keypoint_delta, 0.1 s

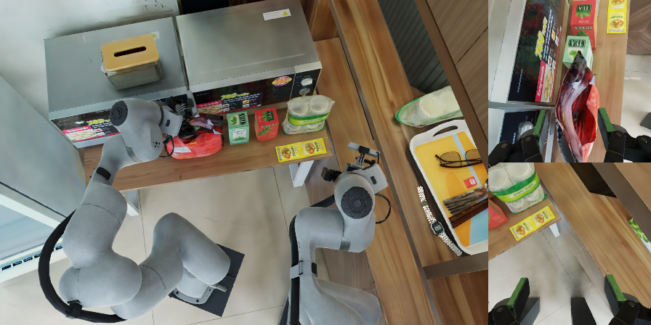R 309 1184 381, 18 87 46, 95 -2 -32, 86. L -175 1276 617, 47 81 35, 36 19 -92, 60. Camera 1589, 0 94 34, 100 0 0

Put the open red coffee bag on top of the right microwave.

L492503517493503497506501492
